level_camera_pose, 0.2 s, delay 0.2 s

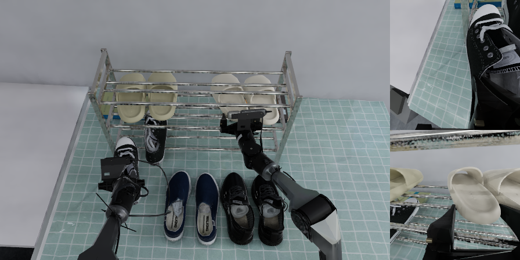R 150 898 747, -9 28 95, 100 0 10, 90. L -255 974 519, -30 80 53, 95 23 20, 6. Camera 1126, 0 80 61, 100 0 0
R538725437491528595600500510090 L436743380470580553595523520006

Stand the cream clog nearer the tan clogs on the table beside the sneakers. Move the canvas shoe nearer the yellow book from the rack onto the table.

R538724434490529595599500510074 L430750368473581552596523514000
